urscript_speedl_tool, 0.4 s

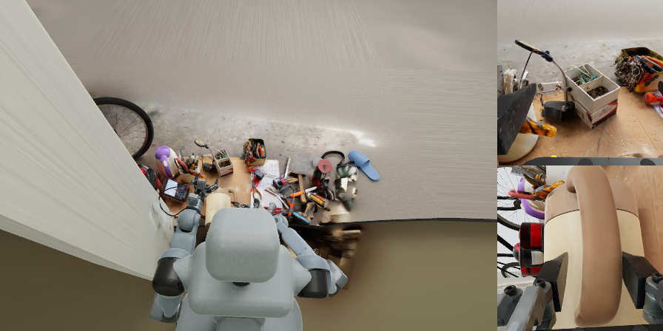R -52 1310 555, -83 28 48, 32 95 1, 44. L -187 1147 656, 20 24 95, 98 0 -20, 101. Camera 1421, 2 85 53, 100 -3 0

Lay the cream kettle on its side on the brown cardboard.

speedl(in_tool([-0.023, -0.066, 0.037, 0.20, -0.04, 0.11]), a=5) # right
rq_move(146) # right
speedl(in_tool([0.000, 0.000, 0.000, 0.00, 0.00, 0.00]), a=5) # left
rq_move(0) # left
